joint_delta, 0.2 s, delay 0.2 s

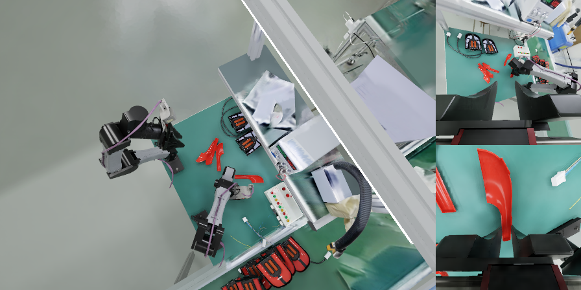R joints 42 87 48 -55 23 70, 175 -121 32, 20 -33 -92, -48 -85 20, 21. L joints 6 52 113 -92 27 -14, 104 156 430, 81 -37 -45, -16 -88 44, 42. Camera 124 -100 1252, 11 20 -97, 88 -48 0

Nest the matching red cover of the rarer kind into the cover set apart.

R501509502499500496479 L500500500500500500501
